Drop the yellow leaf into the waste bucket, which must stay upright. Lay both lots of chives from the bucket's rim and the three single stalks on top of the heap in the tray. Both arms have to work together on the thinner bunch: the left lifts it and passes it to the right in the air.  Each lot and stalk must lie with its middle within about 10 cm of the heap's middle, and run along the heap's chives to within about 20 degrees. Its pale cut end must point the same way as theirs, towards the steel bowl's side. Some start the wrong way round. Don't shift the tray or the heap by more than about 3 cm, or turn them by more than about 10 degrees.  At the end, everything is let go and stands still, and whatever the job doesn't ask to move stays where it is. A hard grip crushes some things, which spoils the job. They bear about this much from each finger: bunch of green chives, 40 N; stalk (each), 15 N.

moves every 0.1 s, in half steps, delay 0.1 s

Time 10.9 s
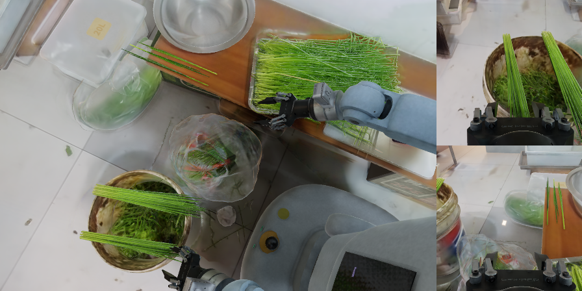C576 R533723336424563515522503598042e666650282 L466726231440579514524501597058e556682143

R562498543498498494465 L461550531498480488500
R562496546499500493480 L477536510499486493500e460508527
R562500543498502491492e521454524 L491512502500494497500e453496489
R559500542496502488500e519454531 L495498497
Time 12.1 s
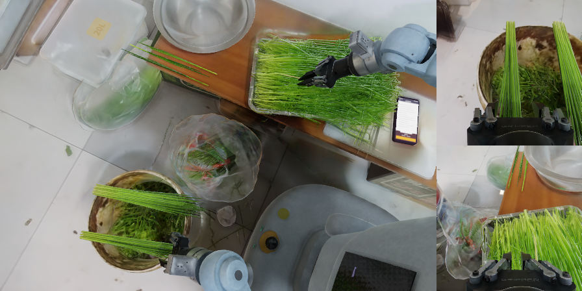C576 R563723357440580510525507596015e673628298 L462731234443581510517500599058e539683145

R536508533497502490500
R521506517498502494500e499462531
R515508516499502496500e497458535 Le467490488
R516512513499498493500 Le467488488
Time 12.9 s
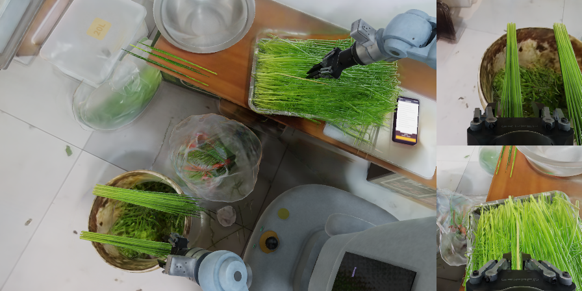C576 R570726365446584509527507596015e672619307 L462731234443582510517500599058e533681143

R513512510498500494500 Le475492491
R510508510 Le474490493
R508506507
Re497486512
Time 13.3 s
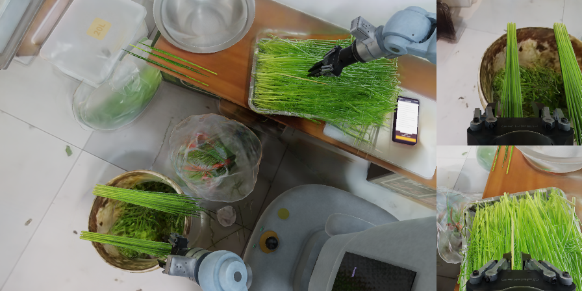C576 R572727366448585509528507596015e671616310 L462731234443581510516500599058e531680142

Re497486512
hold
hold
hold
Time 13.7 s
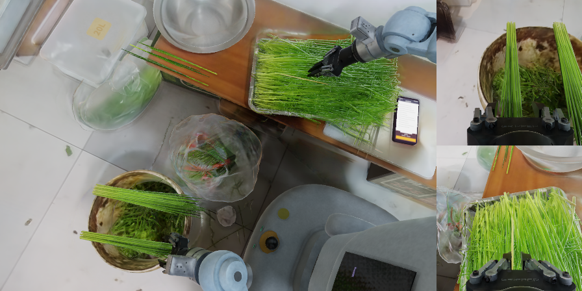C576 R572727366448585508528507596015e670615311 L462731234443582510516500599058e530680142

hold
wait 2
R496504498503500498500
R495510497
R490512487503498498500
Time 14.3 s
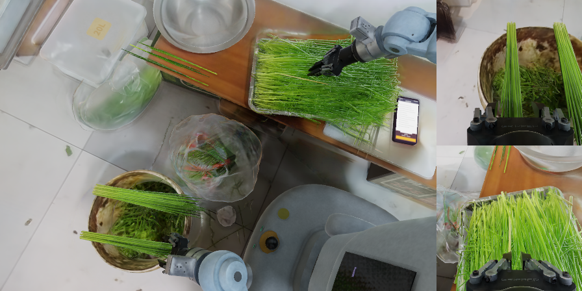C576 R572728367449585510528506596015e670615312 L462731234443582510516500599058e530680142

R492508493e494484518
R491508492e492480522
R495512491503498498500
R497514490
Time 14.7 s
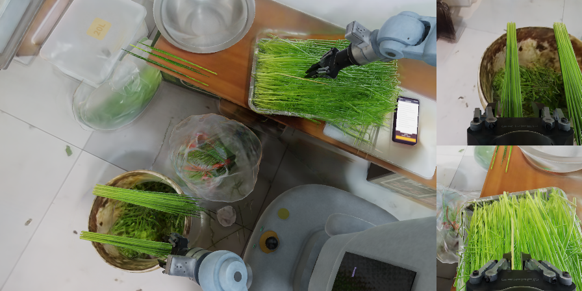C576 R571731366450586512528503596015e669613315 L462731234443582510516500599058e530680142

R494508489
R492506496e492488516
R493506498e489486519
R499510498
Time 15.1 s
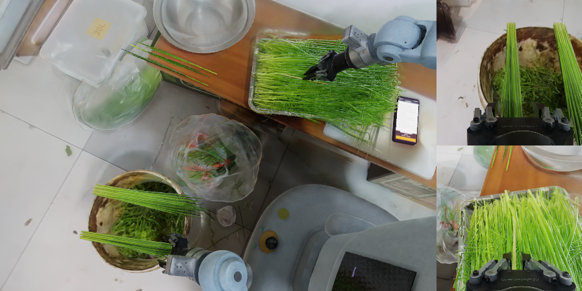C576 R569731366450586512527502596015e668613316 L462731234443582510516500599058e530680142

R502512499
R496508501
R494508499
R500500500
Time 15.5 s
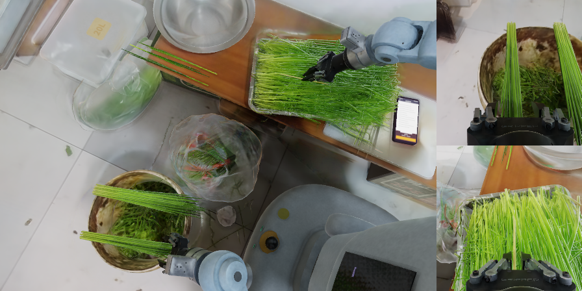C576 R569733366450586512527502596015e667612318 L462731234443582510516500599058e530680142

R500500500
hold
hold
R502504499
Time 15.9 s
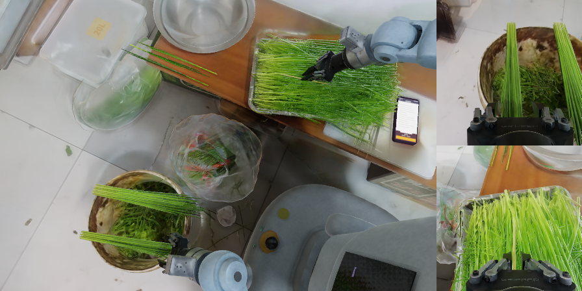C576 R569733366450586512527503596015e667612318 L462731234443582510516500599058e530680142

R502506499
R500506500500500500490
R500504500500500500490
R504504499500500500494
R506504501e498492504
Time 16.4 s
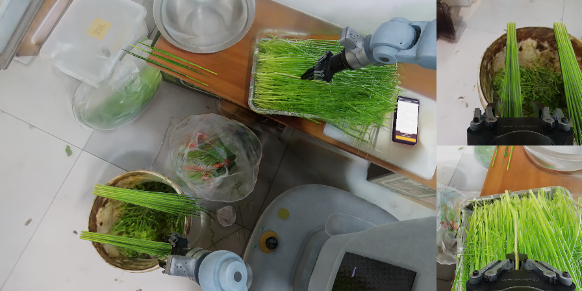C576 R568733366449585512527503596006e666612319 L462731234443582510516500599058e530680142

R504502499e497492505
R504502499
R504502499500500500505
hold
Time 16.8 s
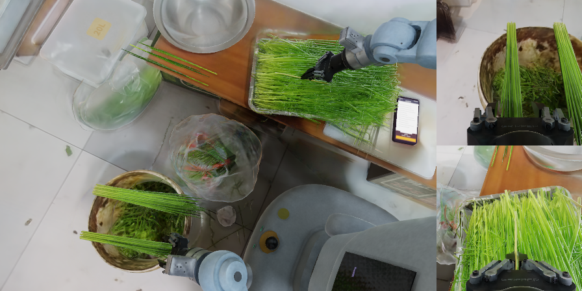C576 R568733366449585512527503596006e666612319 L462731234443582510516500599058e530680142

R491478489 L493512501
R481456479499498498500 L484524500497500500500
R456452464497496500500 L482530496
R440460456497494502500 L483526501
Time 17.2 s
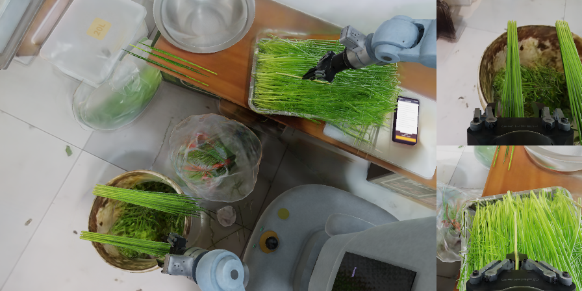C576 R567728363452587511527503596006e666610319 L459735234443582509516501599058e529680142

R433474448497492502500e481484531 L486524501
R432480449497492502500e474480541 L484522502500498500500
R437486446497490502500 L487520503
R439490446496492501500 L488520504
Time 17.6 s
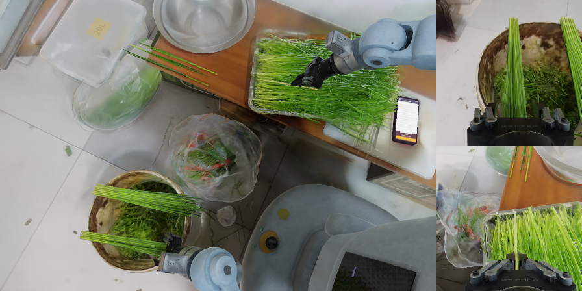C576 R555725353451587507523505597006e662608324 L457739234443582508516501599058e528680143

R437490446496492501500 L492512503500500500463
R433488448497492502500e454482552 L498504501500500500463
R437490446497492502500e447476555 L500500503500500500473e490496497
R439492446497492500500 L500500503500500500491e489496496
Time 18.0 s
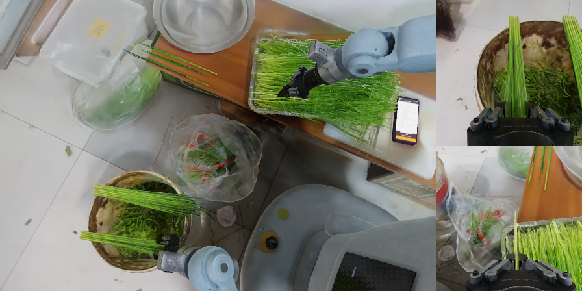C576 R543724343452588503519507598006e653606334 L456741234443582508515501599030e527680144

R441494445497492500500 L498498501500500500491
R437492446497492502500 L500500500500500500491
R439492446497492502500 L500482497
R441492448497492500500 L500464497
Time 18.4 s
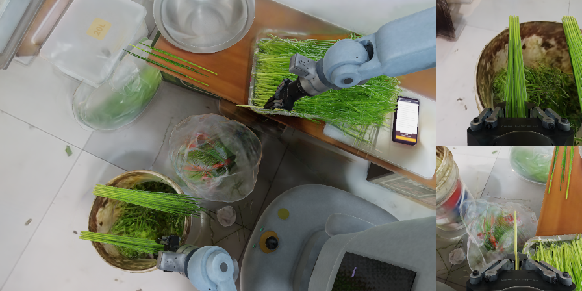C576 R533724334452588500515509598006e641603343 L456740234443582508515501599030e526679143

R438492447497494500500 L498452497
R438494447497494502500 L498450494
R442496446496494501500 L495450491
R448498447497494500500 L494450489
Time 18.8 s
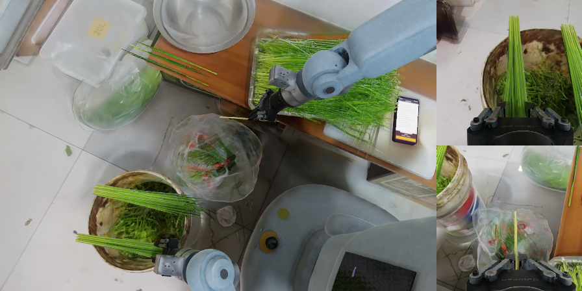C576 R522724325453588496513511599006e621597352 L456731232444582508515501599030e525678142

R443496451 L495454484e479482476
R443498448497496500500 L494454482e472478471
R442498446 L493456478
R440498453 L494456479
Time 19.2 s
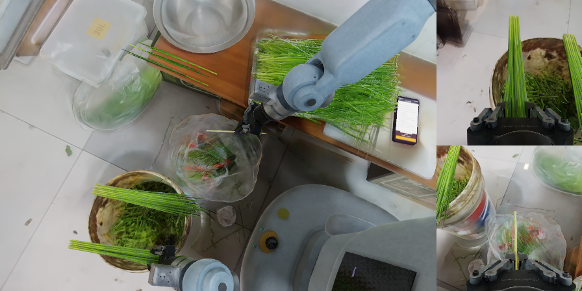C576 R509724314453588494510512599006e599594356 L455722227443582508515501599030e522674137

R442498452 L495460474
R440498450497498500500 L496464472e475466461
R440498450 L496466470e468460456
R438498454 L491462469
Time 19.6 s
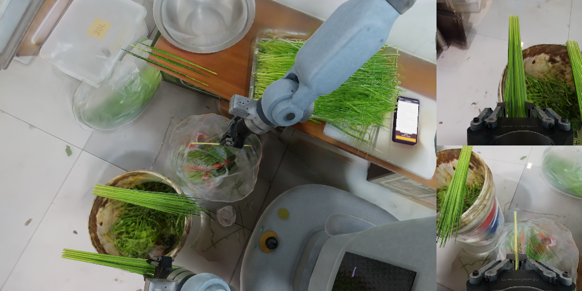C576 R500724306454589493510512599006e584594356 L454716221444582508515501599030e519671132

R440500453498502501500 L496476485
R440500453 L498488494
R439498452 L503498500e474478487
R439498452498502501500 Le470474485
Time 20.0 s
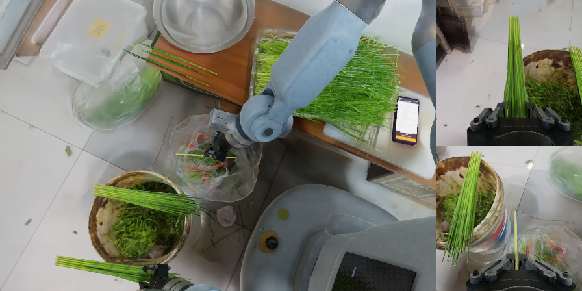C576 R487724296455589494511513599006e567597352 L453713219443582508515501599030e516667128

R437500453498504501500 L498496501
R438500454498504501500 L502498503
R440500453
R440500453498504501500 Le480480491
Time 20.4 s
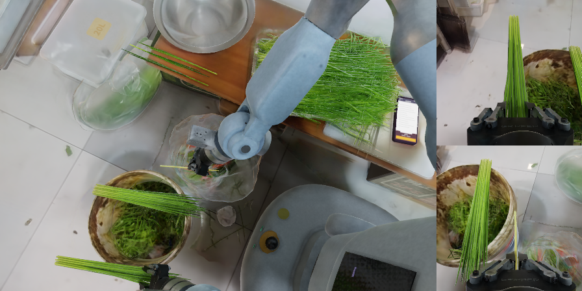C576 R476725287455589494513513598006e555600347 L453713219443582508515501599030e514664127

R439500452 Le477478490
R439500452498504501500
R440502453
R440502450498504501500
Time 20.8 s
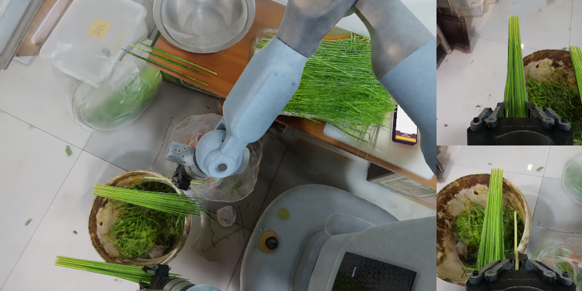C576 R466726279455589495515513598006e545603341 L453713219443582508515501599030e512663126

R442504452
R440504450498504501500 Le485486494
R443506451 Le485484494
R445506449
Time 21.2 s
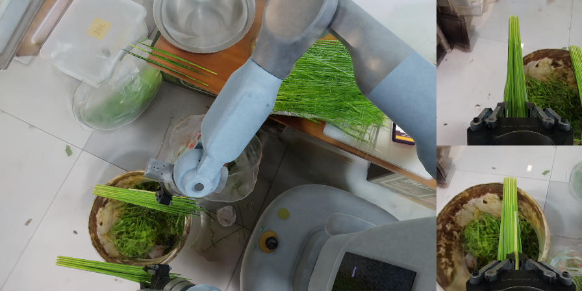C576 R453727269455589496517514598006e534607332 L453713219443582508515501599030e511662126

R450508453
R458506460e461508457
R467506465498502501500e469504464
R479502481
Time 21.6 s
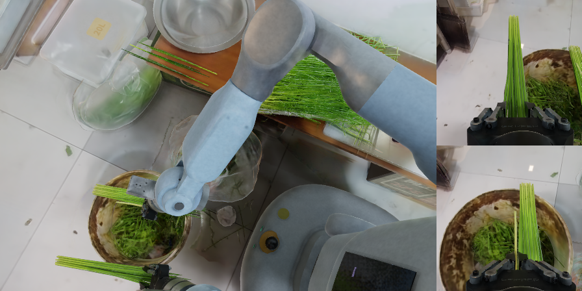C576 R446729262454589496517514598006e528610325 L453713219443582508515501599030e509661126

R485502484 Le486486496
R484504480 Le485486494
R485504474
R487502480
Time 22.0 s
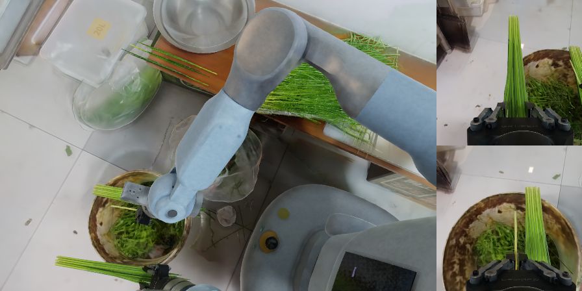C576 R443730259454589496518514597006e525611322 L453713219443582508515501599030e508660125

R489502483
R491502482
R491502479
R489502480 Le486486496
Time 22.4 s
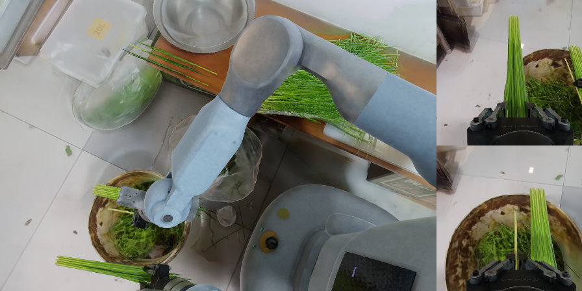C576 R441731257454589496518514597006e524612319 L454713219443582508515501599030e508659125

R494500487 Le486486496
R498498491
R499498493
R499498493
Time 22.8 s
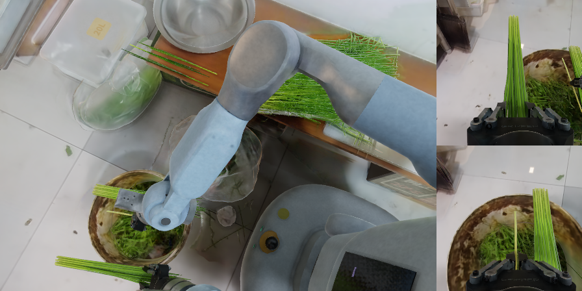C576 R441731257454589496518514597006e523612319 L453713219443582508515501599030e507658125

R499498493
R499498493
R499498493
R499498496
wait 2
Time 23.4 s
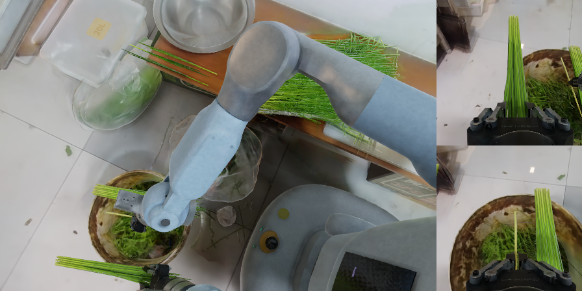C576 R441731256454589495518514597006e523612318 L453713219443582508515501599030e506658125

hold
R500500500502500499540
R500500500502500499540
R516504518504500499540
R534506540509500498535
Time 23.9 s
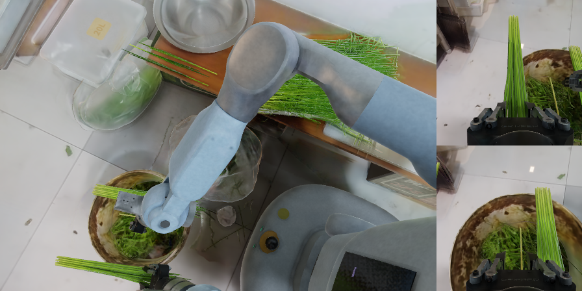C576 R442731256454589497518513597046e523612319 L453713219443582508515501599030e506658125

R543510548510500497523
R542510543510500497512 Le488488497
R534520537510500497500 Le486484496
R528528532509500498500
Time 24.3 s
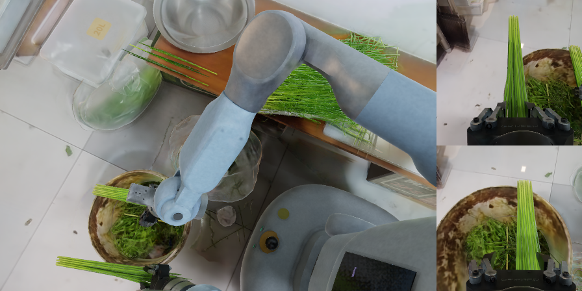C576 R449733265456590503519506598069e525611322 L453713219443582508515501599030e505657125

R513536520
R506540513
R495538509
R491536505
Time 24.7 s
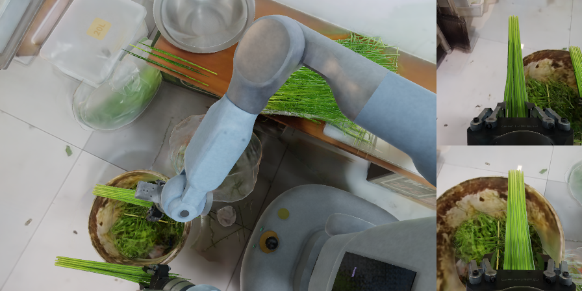C576 R450740268456590505519504598069e526614322 L453713219443582508516501599030e504656125

R492522503502500499463 Le485484497
R498508504502500499463 Le485482497
R498500504502500499474
R501500502500500500489
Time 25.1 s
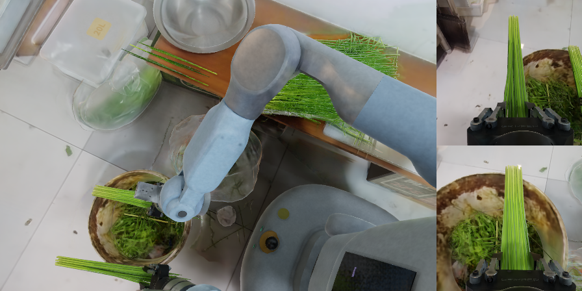C576 R450743268457590505519504598044e525615321 L453713219443582508515501599030e503654124

R506472508500500500489
R511444514500500500489
R520436528500498503490
R533448535 Le485484497
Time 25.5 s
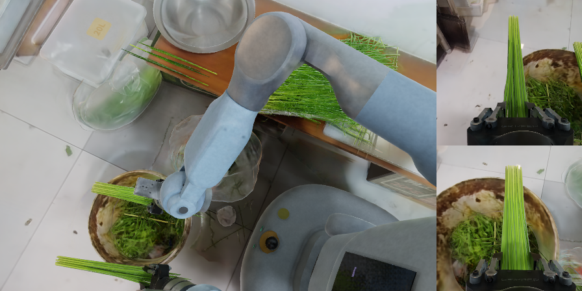C576 R453734273456590505519504598043e529609326 L454713219443582508515501599030e502654124

R539460540500498503490 Le485482497
R544468539
R552476540498496504490
R556482542
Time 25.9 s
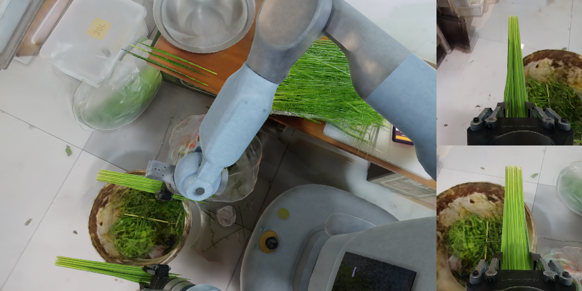C576 R460728280454589504517505598043e537603335 L453713219443582508515501599030e501652124

R559486545498498504490
R556486542
R560490544498498501490 Le486482498
R557488539498498504490 Le483482498
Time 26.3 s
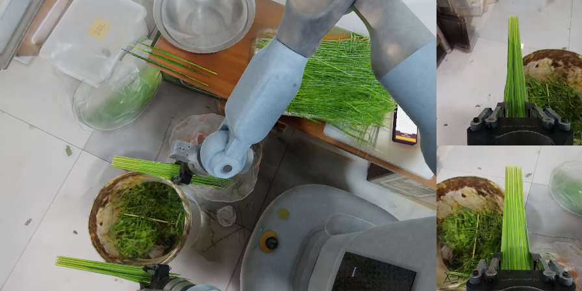C576 R471726290452588502516506599043e549599344 L454713219443582508515501599030e500652124

R558490544498498504490
R561492541498498504490
R558492544
R561494541497498502490
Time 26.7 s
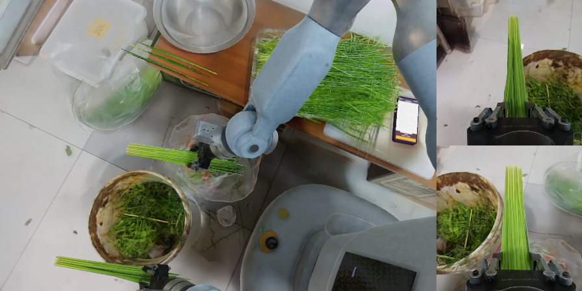C576 R483724299449586501515508599043e563596351 L453713219443582508515501599030e499650124

R558492541498498504490
R560494544 L513500526503508500490e486492508
R557494539497498502490 L528498554504516502490e484502518
R556494542 L537496565504518502490
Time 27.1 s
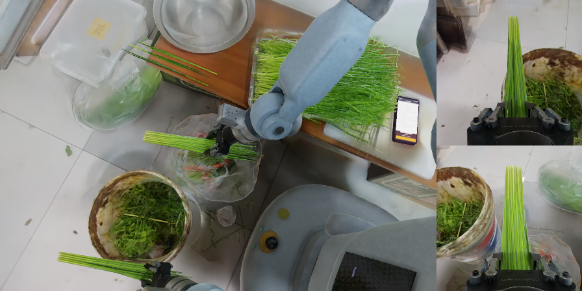C576 R495723309446584499513510599043e582593355 L457713226443581513522499598030e498651126

R559496545 L544498565507520502490
R558494541498500501490 L544500559507522502490
R556494542498498504490e605504501 L549504556506522501490
R558496544e609508496 L552504556507520502490
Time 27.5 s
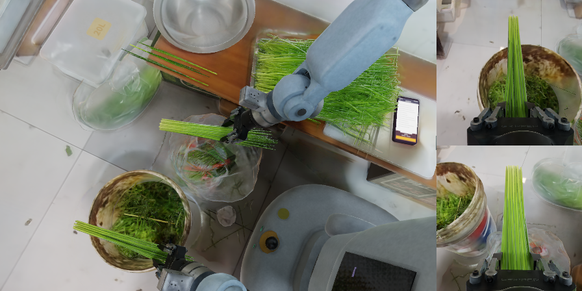C576 R506722317445584497511510599043e599593356 L464713236444579524534496594030e497653130

R558496544 L556504555507520502490
R555496543499500498490 L559506552506522501490
R555496543 L558506551506522501490
R553496547500500500490 L558506548506522501490
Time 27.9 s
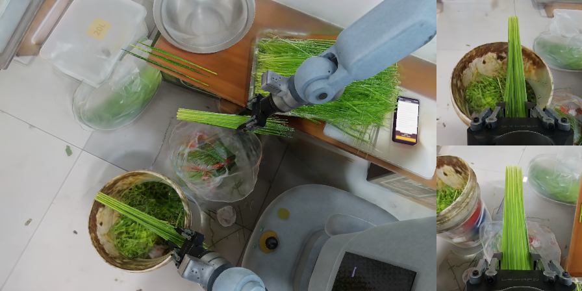C576 R519721327446584496510511599043e625598351 L475713248448577537550492586030e498657133

R553498547 L561506548507522502490e517524509
R553498550499500498490 L558504548506522501490e517524512
R553496550 L564508549504524499490
R549494556500500500490 L555502551504524502490
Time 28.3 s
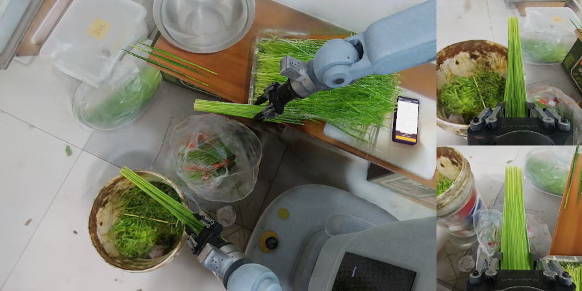C576 R529721335447585494508512599043e643605342 L485714257453574548562489578030e499660135

R555500551 L554506546502526499490
R558502554502500496490 L547502547500526500490
R560504550e528486478 L542500543500526503490
R557502549501500494490e520480484 L542500543498526501490
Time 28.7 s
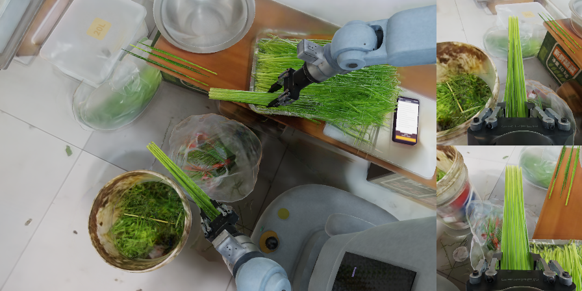C576 R542721345449586493507512599043e654608333 L497714268464574557577489563030e497661140

R563504550499498493490 L537502540496526501490
R561504551501500494490 L534498542497526502490
R561506551501500494490 L530498538495526504490
R560504550501498494490e509480493 L527498534492526503490
